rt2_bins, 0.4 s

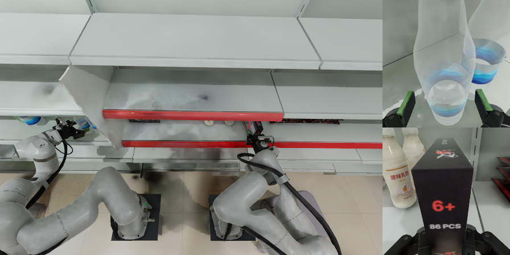R 426 -443 58, 98 11 -17, 11 -99 0, 33. L 450 612 69, 74 -53 -42, -58 -81 -1, 86. Camera -179 -33 1054, 53 -2 -84, 0 -100 2

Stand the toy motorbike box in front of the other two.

0 131 127 135 128 128 137 255 128 128 128 128 128 128 1
